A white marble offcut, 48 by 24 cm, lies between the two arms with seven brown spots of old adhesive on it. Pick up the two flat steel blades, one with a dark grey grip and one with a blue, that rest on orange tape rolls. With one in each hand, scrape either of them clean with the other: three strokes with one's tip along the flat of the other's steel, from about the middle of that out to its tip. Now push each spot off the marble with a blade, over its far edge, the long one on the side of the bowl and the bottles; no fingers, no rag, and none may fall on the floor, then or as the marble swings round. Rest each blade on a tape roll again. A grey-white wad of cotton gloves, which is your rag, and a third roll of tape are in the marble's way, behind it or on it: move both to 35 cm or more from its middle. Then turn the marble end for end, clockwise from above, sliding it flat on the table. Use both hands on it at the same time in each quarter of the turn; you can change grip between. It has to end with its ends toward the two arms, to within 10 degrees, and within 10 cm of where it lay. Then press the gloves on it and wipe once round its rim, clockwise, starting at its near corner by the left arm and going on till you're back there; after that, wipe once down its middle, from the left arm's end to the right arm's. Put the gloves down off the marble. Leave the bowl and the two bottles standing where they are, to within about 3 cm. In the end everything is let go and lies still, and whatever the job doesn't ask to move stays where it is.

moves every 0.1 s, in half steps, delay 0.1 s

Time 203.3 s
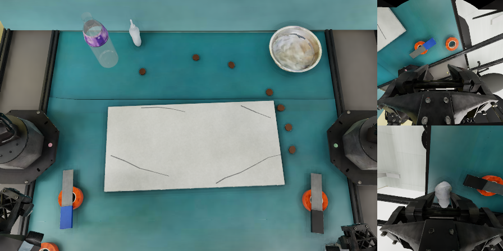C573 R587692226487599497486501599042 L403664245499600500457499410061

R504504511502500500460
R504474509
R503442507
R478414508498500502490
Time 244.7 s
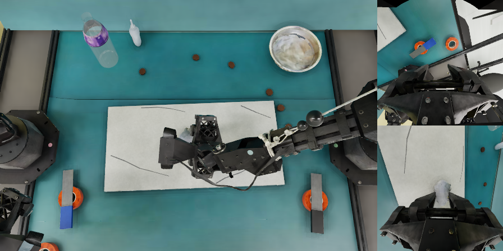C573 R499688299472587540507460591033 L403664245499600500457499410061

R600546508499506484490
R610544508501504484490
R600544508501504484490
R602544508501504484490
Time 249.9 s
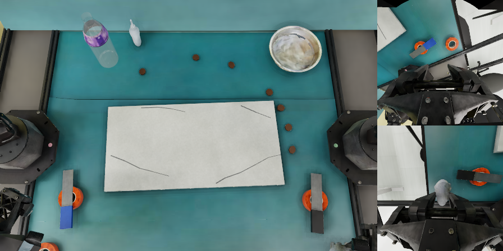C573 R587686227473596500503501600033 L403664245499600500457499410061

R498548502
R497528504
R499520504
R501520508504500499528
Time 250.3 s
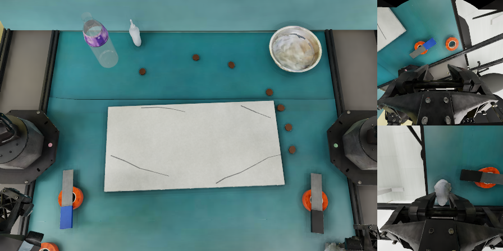C573 R587691226472596499502502600033 L403664245499600500457499410061

R499518508504500499528
R501518508506500499523
R497508504504500501506
R497504504
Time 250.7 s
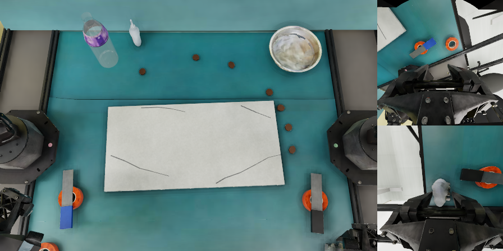C573 R587693227472596500502500600059 L403664245499600500457499410061

hold
hold
R502472500
R507442497
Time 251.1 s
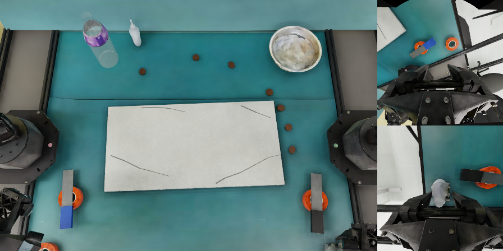C573 R587693228472596501502499600060 L403664245499600500457499410061

R514408492
R519386485
R519392485
R515408486
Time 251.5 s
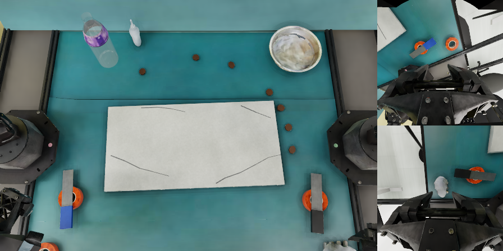C573 R589679228472596503503498600060 L403664245499600500457499410061

R510444490
R504470489
R502488490
R502490490
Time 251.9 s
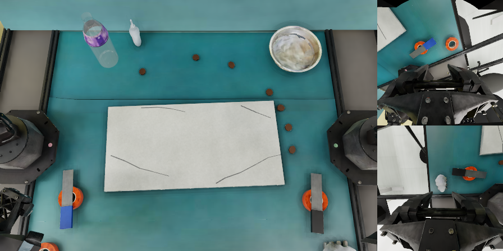C573 R591671228472596503503498600060 L403664245499600500457499410061

R502492488
R502492488
R502492490
R501496494
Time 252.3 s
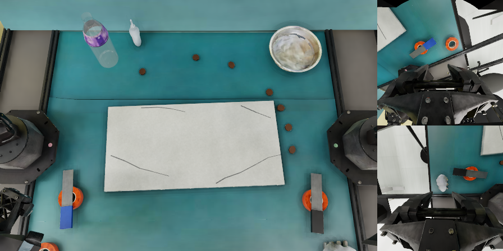C573 R591671227472596502503499600060 L403664245499600500457499410061

R500498498
hold
hold
hold
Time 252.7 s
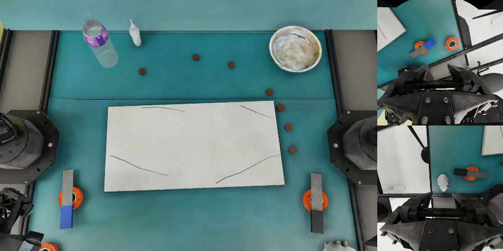C573 R591670227472596501502500600060 L403664245499600500457499410061

hold
hold
hold
hold
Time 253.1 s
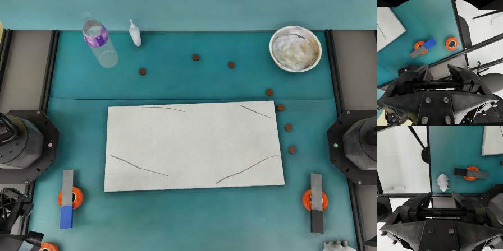C573 R591670227472596501502500600060 L403664245499600500457499410061

hold
hold
hold
hold
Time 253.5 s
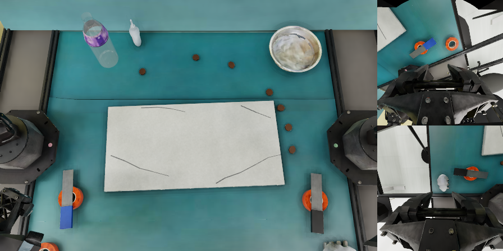C573 R591670227472596501502500600060 L403664245499600500457499410061

done
